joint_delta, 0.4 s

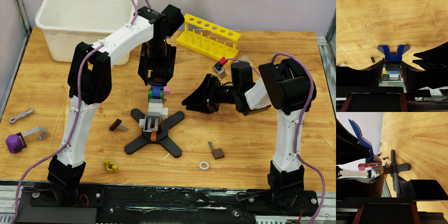R joints 20 106 38 41 -49 50, 307 -40 87, 30 91 -29, 23 -37 -90, 29. L joints -36 120 116 -74 -8 -30, 344 63 151, 23 0 -97, -7 -100 -2, 54. Camera -668 0 1199, 64 2 -77, 3 -100 0

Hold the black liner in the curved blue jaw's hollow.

R500500500500500500501 L499506493518507500459
